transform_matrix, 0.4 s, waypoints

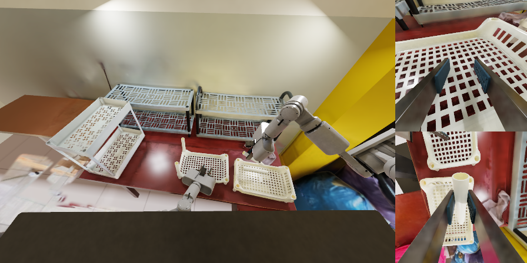R 434 -272 193, 6 14 -99, 96 -26 2, 19. L 441 -61 31, 77 -36 -53, -43 -90 0, 42. Base. Camera 62 3 808, 66 -1 -75, -1 -100 0
right matrix: 0.257 0.964 0.064 0.434 0.954 -0.264 0.142 -0.272 0.154 0.025 -0.988 0.193; gripper: 0.019
left matrix: 0.477 -0.429 0.767 0.441 -0.226 -0.903 -0.365 -0.061 0.849 0.001 -0.528 0.031; gripper: 0.042
base: 0.000 0.000 0.000

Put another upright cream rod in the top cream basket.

right matrix: 0.224 0.973 -0.051 0.404 0.942 -0.229 -0.246 -0.301 -0.251 0.008 -0.968 0.156; gripper: 0.000
left matrix: 0.480 -0.427 0.766 0.440 -0.227 -0.904 -0.362 -0.059 0.847 -0.001 -0.531 0.028; gripper: 0.041
